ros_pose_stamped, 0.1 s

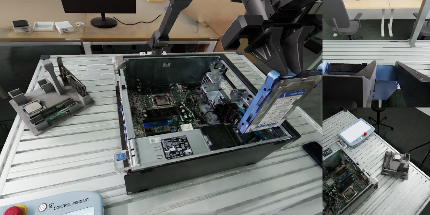R 397 449 358, 65 63 -43, 68 -73 -5, 22. Camera 710 349 483, -63 -24 -74, -47 87 13
pose: {position: {x: 0.3974, y: 0.4492, z: 0.3580}, orientation: {x: -0.794, y: -0.294, z: -0.487, w: 0.215}}
gripper: {position: 0.0216}

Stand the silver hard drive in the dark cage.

pose: {position: {x: 0.3864, y: 0.4694, z: 0.3545}, orientation: {x: -0.793, y: -0.290, z: -0.484, w: 0.232}}
gripper: {position: 0.0095}
